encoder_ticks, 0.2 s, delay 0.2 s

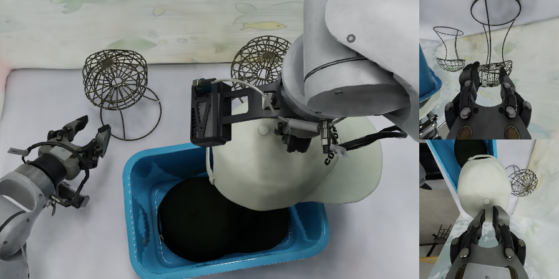R joints 55 -73 -37 -89 30 -33 68, 424 -70 394, 8 6 -99, 100 -2 8, 16. L joints 82 -74 -94 -95 -112 34 33, 513 239 149, 75 -47 -46, 52 85 -3, 40. Camera 239 29 919, 30 -1 -95, -2 -100 0
2674,1214,1625,1031,2385,1672,2822,16,2975,1202,975,972,773,2437,2427,40

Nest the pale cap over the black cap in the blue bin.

2678,1160,1659,994,2388,1727,2795,0,2975,1202,975,972,773,2437,2427,40
